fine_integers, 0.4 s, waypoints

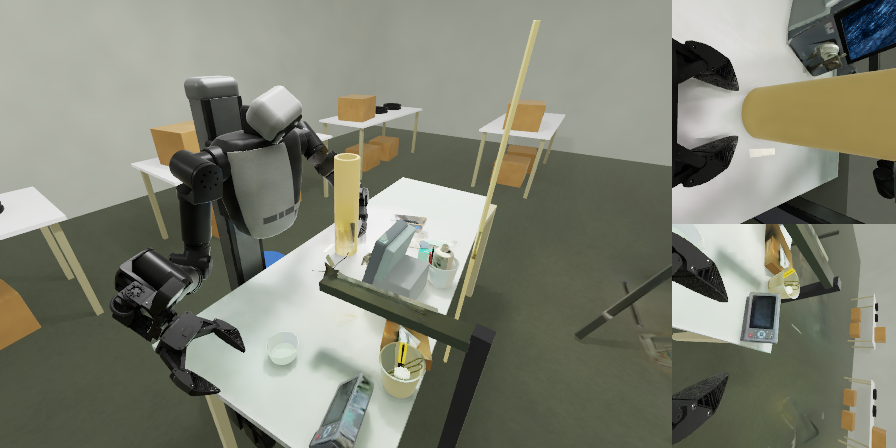R 387 -432 225, 77 32 -55, 39 -92 0, 92. L 79 434 31, 27 -84 -47, -95 -30 -1, 63. Camera 806 -623 807, -54 69 -48, 79 61 -1
38700,-43198,22520,-25627,-5203,-13731,9240,7888,43393,3142,18314,-13413,11093,6317

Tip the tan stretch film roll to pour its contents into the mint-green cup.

38700,-43198,22520,-25627,-5203,-13731,9240,8713,41212,1969,17902,-13386,11192,6232
